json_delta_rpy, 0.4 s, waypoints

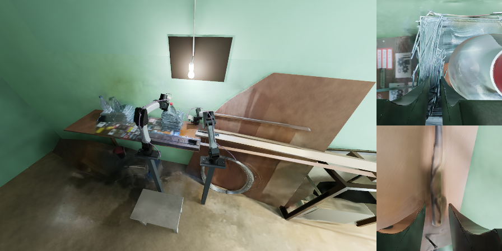R 521 -95 23, 33 47 -82, 91 7 41, 31. L 449 242 242, 80 4 -60, -10 -98 -20, 15. Camera -632 -168 934, 77 11 -63, 14 -99 0

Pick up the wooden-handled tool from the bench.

{"right": {"position": {"x": -1.2, "y": -0.6, "z": -3.9}, "rotation": {"roll": -0.4, "pitch": 0.2, "yaw": -0.1}, "grip": 0.23}, "left": {"position": {"x": -0.8, "y": 0.3, "z": 3.5}, "rotation": {"roll": 0.0, "pitch": 0.7, "yaw": -0.1}}}
